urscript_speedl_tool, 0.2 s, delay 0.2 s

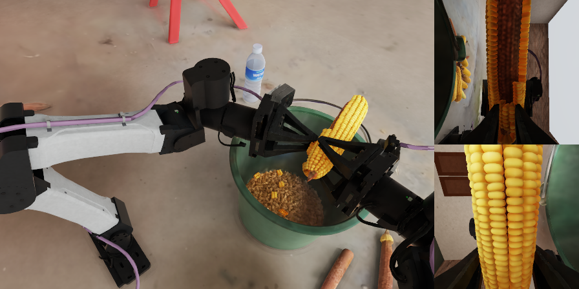R 171 359 265, -64 4 77, 5 100 -2, 46. L 151 358 289, 92 -2 -39, -2 -100 1, 16. Camera 725, 0 79 62, 100 -1 0

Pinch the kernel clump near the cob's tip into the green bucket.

speedl(in_tool([0.006, -0.004, -0.001, 0.02, 0.01, -0.04]), a=5) # right
rq_move(255) # right
speedl(in_tool([-0.009, 0.001, -0.028, 0.00, -0.02, 0.00]), a=5) # left
rq_move(211) # left
